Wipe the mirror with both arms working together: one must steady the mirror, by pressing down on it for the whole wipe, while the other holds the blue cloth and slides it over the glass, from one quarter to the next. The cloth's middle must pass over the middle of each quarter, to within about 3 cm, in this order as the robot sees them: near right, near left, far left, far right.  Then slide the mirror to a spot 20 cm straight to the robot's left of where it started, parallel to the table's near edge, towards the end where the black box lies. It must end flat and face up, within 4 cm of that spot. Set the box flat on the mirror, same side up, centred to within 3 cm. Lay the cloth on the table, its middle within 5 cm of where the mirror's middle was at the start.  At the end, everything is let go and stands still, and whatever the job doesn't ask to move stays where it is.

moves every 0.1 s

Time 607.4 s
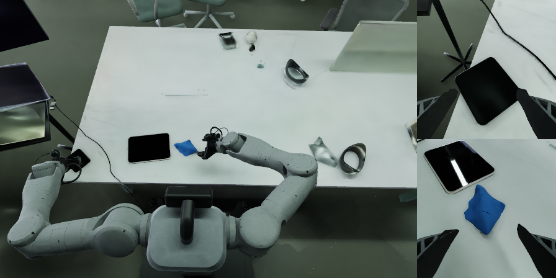C562 R495793389438572531545500589081e589708322 L332797371485580558597500524082e372709268

R497498499
R498498500
R498498500
R498498500
R498499500
R499499500
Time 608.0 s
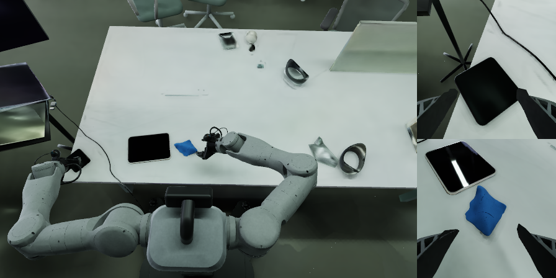C562 R494793389438572531544500590081e589708322 L332797371485580559597500524082e372709269

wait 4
L499504510
L498504512
L494501523
L492505533
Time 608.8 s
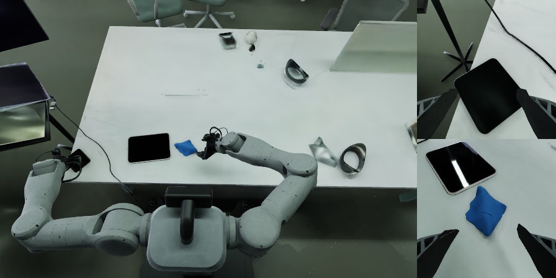C562 R494793389438572531544500590081e589708323 L329801374485581557597501524082e373712275

L497504532
L498504543503500499500
L496514538
L499520536503499498500
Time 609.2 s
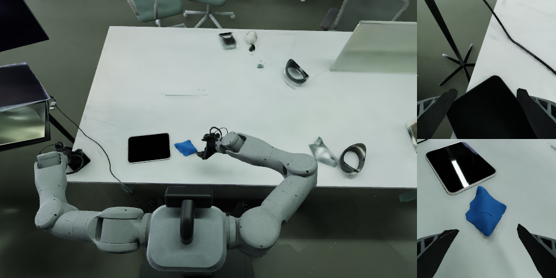C562 R494793389438572531544500590081e589708322 L327807386485581557597501524082e379725287

L500521525
L501522516
L501513499498500499500
L502504485494500499500
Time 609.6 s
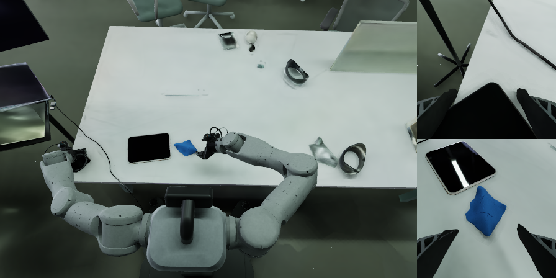C562 R494793389438572531544500590081e589708322 L327814389487581556597499524082e384729297

L500499475491500499500
L500500470488501499500
L500500471492502499500
L500500473496502500500
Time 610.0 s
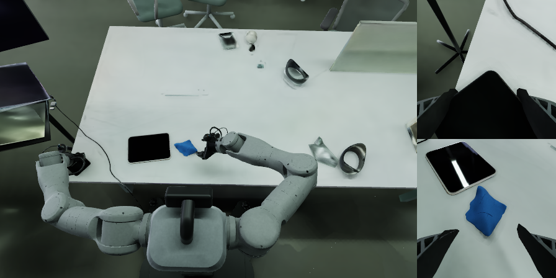C562 R494793389438572531544500590081e589708322 L329814380490587548597499523082e380726290

L500502470497502501500
L500503468498502501500
L500503467
L500504467497502501500
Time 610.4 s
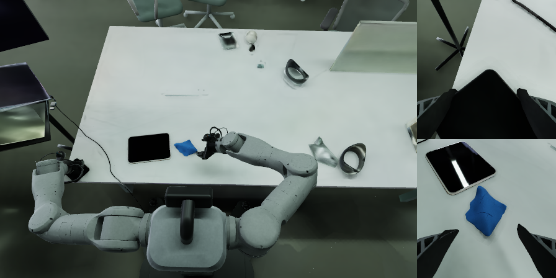C562 R494793389438572531544500590081e589708322 L330813370491587548598499521082e376721279

L500504468497502501500e493486478
L500504468498502501500e494485479
L500504480
L498505491497501501500
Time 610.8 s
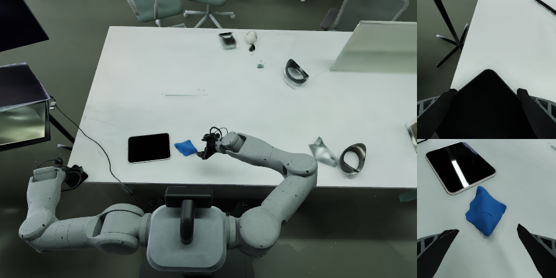C562 R494793389438572531544500590081e589708322 L330813362491588547598499519082e374716273

L499503499
hold
hold
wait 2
L500484500501502506500
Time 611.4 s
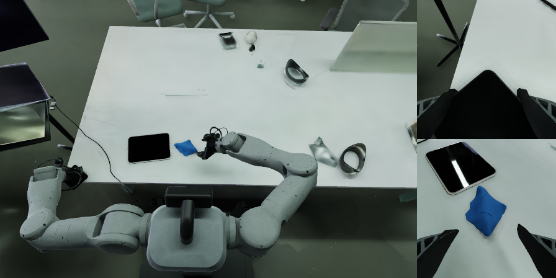C562 R494793389438572531544500590081e589708322 L330813363490588547598501519082e374715273

L498470500502504510500
L501477498500505508500
L509496487498507511500
L505492483501508515500
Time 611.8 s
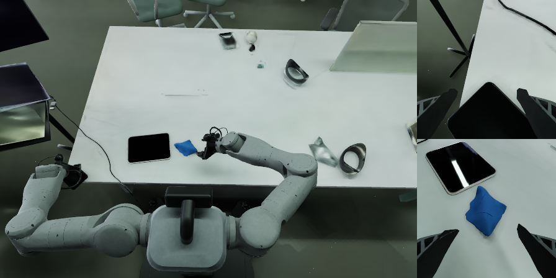C562 R494793389438572531544500590081e589708322 L331803364481584551598516512082e372705268

L506483473504511524500e510520436
L506482465507512530500e516518430
L513487463508514531500
L515495460507514531500
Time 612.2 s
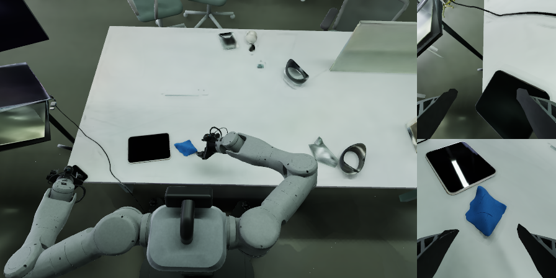C562 R494793389438572531544500590081e589708322 L333795353457563565582558498082e378711246

L517500458507514531500
L520510455506515531500e521511465
L520516454506515531500e522521472
L517523460508513530500
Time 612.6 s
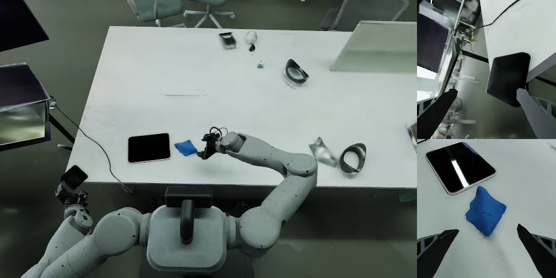C562 R494793389438572531544500590081e589708322 L340797336450532580544590491082e386716235

L514527467508514531500
L505537492506512528500
L495544515506510524500
L490526535506507514500
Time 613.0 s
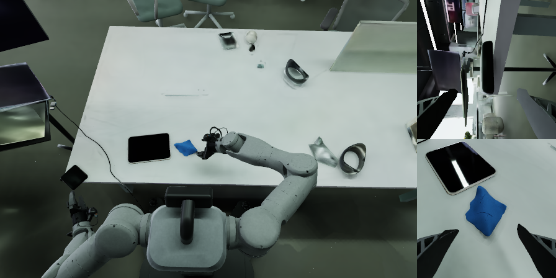C562 R494793389438572531544500590081e589708322 L341812333458509590506600493082e391735242

L487511538503502506500
L487499535502500502500
L489499530
L494498518
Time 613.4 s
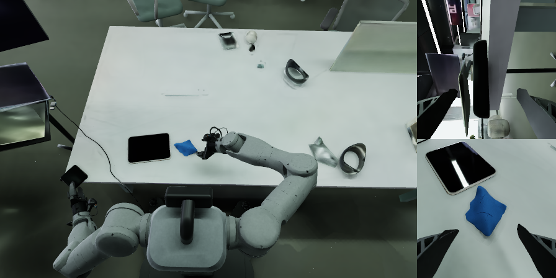C562 R494793389438572531544500590081e589708322 L336814345458506590502600494082e393743252

L498498508
hold
hold
hold
hold
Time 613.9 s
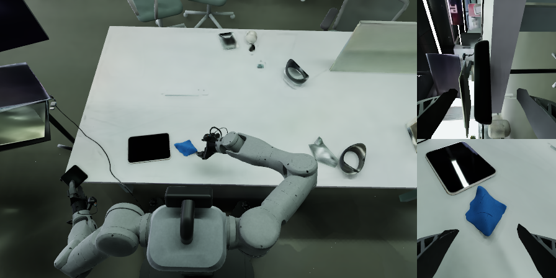C562 R494793389438572531544500590081e589708322 L336813346458506590502600495082e393744254

L500499500501501500460
L500499500500501500460
L499499500500500500460
L500499500500500500460
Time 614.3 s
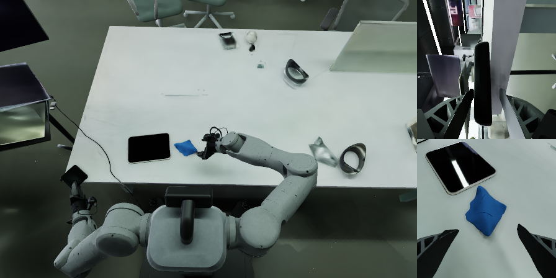C562 R494793389438572531544500590081e589708322 L336813346459505591502600495030e393744254

L499500499500500500462
L499501499500500500478
L500503499499500500481
L501503499499500500481
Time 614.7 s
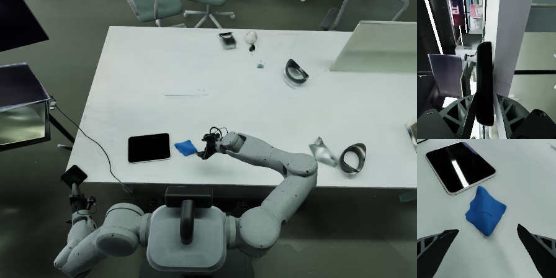C562 R494793389438572531544500590081e589708322 L336812346458504591502600496019e392742253

L501503499499500500481
L501486499497502497490
L501470499494503494490
L511455503492506493490
L520447509491507492490
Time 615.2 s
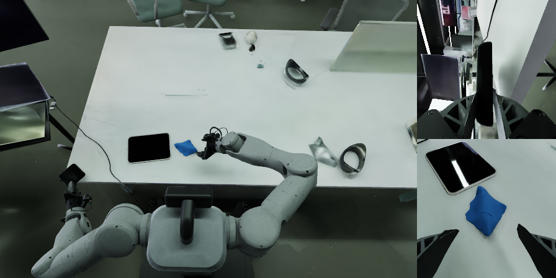C562 R494793389438572531544500590081e589708322 L338801347462517591512598486019e384727246

L540462520492508492490
L555480525492508492490
L562489528494506492490e497487498
L560487532495505493490e499497500
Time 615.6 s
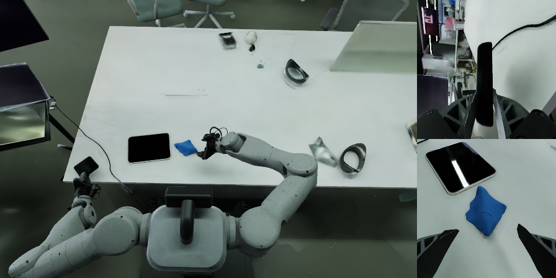C562 R494793389438572531544500590081e589708322 L358795356473534590521593471019e378713246

L560486533496505493490
L560484536497505493490
L561485537497506493490
L562485537497506492490e496510521
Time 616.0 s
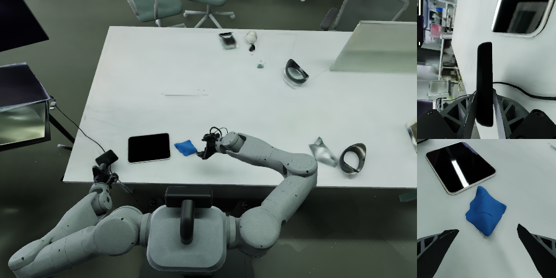C562 R494793389438572531544500590081e589708322 L381794367482545587529587461019e377713251

L561485537497505493490e497514524
L561483538498505493490
L558485538499505494490
L554487537500504495490
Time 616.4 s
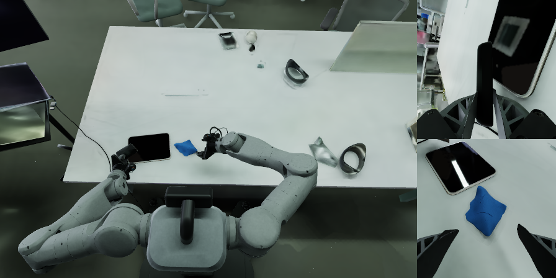C562 R494793389438572531544500590081e589708322 L404795378491555583534580451019e377721261

L550493535501503496490
L547496534503502496490
L540501531503501497490
L537503528503501498490
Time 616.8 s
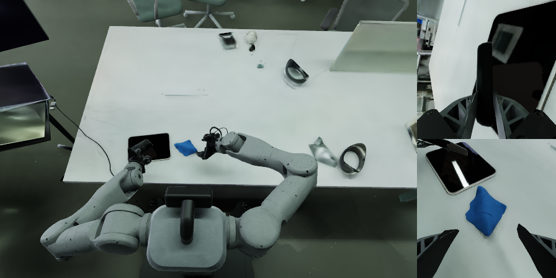C562 R494793389438572531544500590081e589708322 L421798388496556583536578449019e383734269

L522502520503500499490
L510503511
L501502505
L500501502
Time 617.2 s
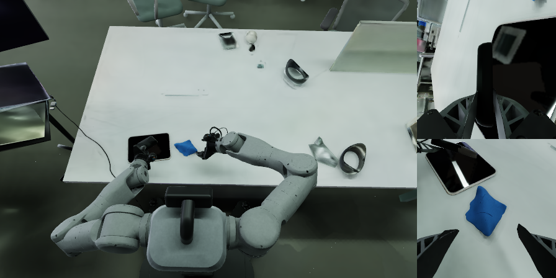C562 R494793389438572531544500590081e589708322 L425799392496554584536579451019e386740272

hold
hold
L501507498500500499531
L502513496500500499531
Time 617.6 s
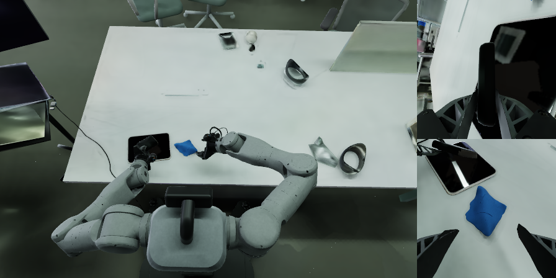C562 R494793389438572531544500590081e589708322 L425802391496555584537578450033e387740272

L502515495500500500525
L502510498501500501506
L501505494
L501501490
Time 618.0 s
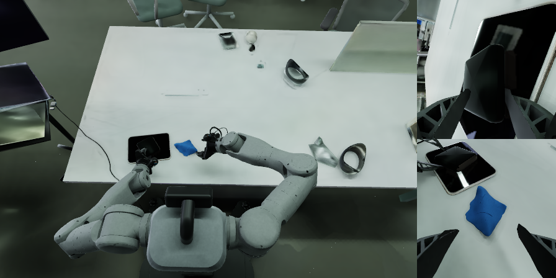C562 R494793389438572531544500590081e589708322 L426807387496556583537578449049e388742270

L501496485
L500492483
L500477477
L499464471
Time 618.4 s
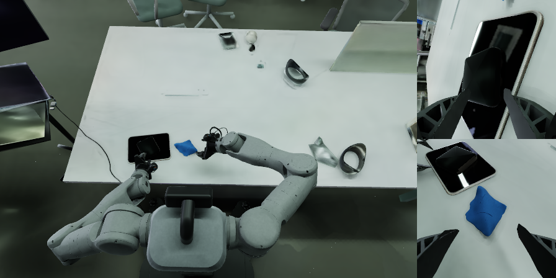C562 R494793389438572531544500590081e589708322 L427802379496555583537578450049e385737265

L500461474
L500467476
L500479487e494486489
L501491496e499497493
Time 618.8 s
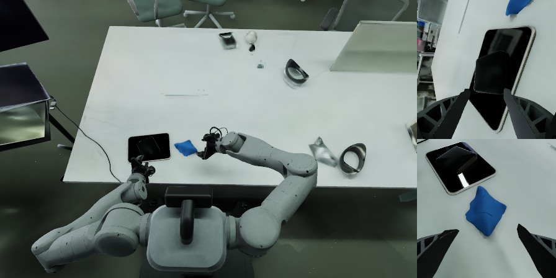C562 R494793389438572531544500590081e589708322 L427793371496555583537578450049e380729260

L500497501
L500495503
L500495503
L500495503
L500496502
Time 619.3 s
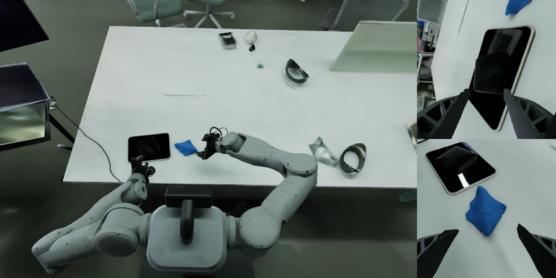C562 R494793389438572531544500590081e589708322 L427792371496555583537578450049e380729260

L500497502
L500498501
hold
hold
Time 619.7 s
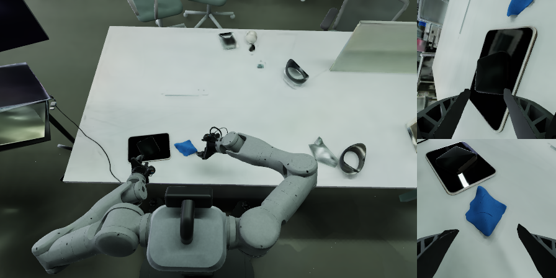C562 R494793389438572531544500590081e589708322 L427792372496555584537579450049e380729260

hold
hold
hold
hold
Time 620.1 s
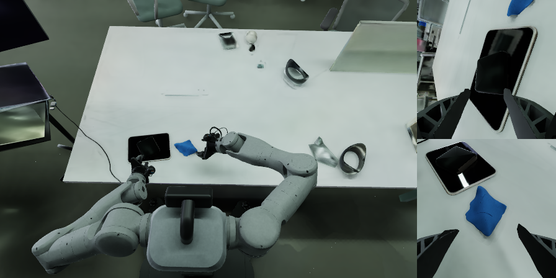C562 R494793389438572531544500590081e589708322 L427792372496555584537579450049e380729260

hold
hold
hold
hold
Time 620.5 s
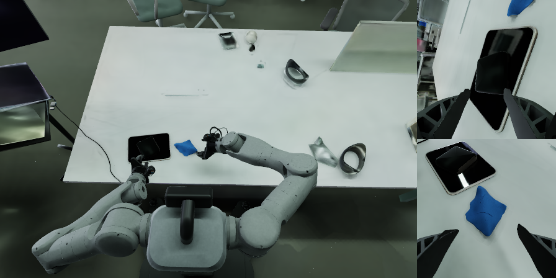C562 R494793389438572531544500590081e589708322 L427792372496555584536579450049e380729260

done
